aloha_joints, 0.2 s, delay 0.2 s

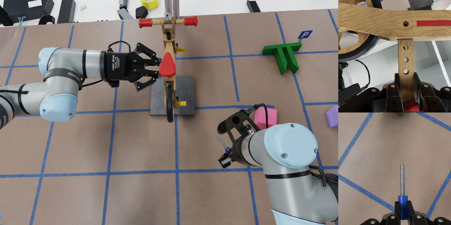R joints 97 -104 141 -141 -85 -23, 345 -169 121, 20 11 -97, 51 -86 1, 12. L joints -87 -108 -112 -51 14 -69, 553 13 270, 6 -97 -24, 94 -3 33, 20. Camera 179 -17 801, 41 4 -91, -2 -100 -6
[-1.510, -1.878, -1.955, -0.889, 0.240, -1.202, 0.23, 1.700, -1.811, 2.468, -2.464, -1.481, -0.402, 0.14]

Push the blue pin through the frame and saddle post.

[-1.511, -1.900, -1.954, -0.867, 0.239, -1.203, 0.00, 1.700, -1.811, 2.468, -2.463, -1.481, -0.403, 0.00]
